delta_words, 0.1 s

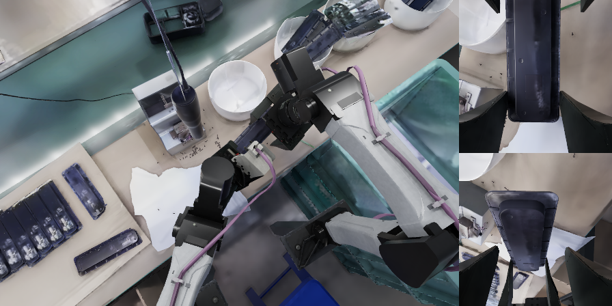R 86 578 218, -19 95 24, 72 31 -62, 73. L 14 610 161, 41 51 76, 71 34 -61, 55. Camera 759, 0 96 27, 100 0 0

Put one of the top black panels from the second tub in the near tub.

R right 9 up 33 away 21 tipaway 4 cw 1 tipright 3 close 1 L right 0 tipaway 0 close 11
